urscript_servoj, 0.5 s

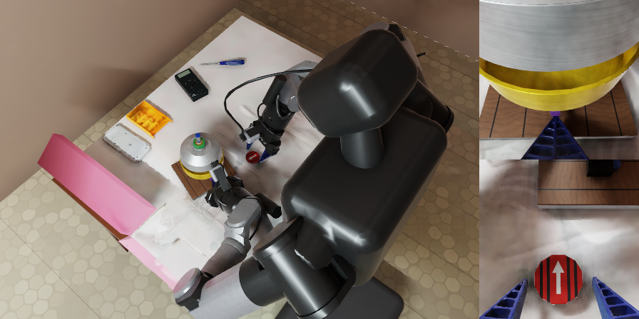R joints -48 -65 67 -106 -74 41 -114, 345 -141 29, 15 48 -86, 96 -29 1, 65. L joints -33 36 -76 -109 -27 64 5, 381 24 36, 80 -27 -53, -32 -95 1, 0. Camera -42 415 1153, 32 -39 -86, -78 -62 -1
servoj([-0.8409, -1.1310, 1.1753, -1.8423, -1.2951, 0.7220, -1.9933]) # right
rq_move(95) # right
servoj([-0.5768, 0.6281, -1.3306, -1.9086, -0.4766, 1.1115, 0.0832]) # left
rq_move(255) # left

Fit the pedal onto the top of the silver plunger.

servoj([-0.8302, -1.1110, 1.1815, -1.8236, -1.2761, 0.7064, -1.9932]) # right
rq_move(195) # right
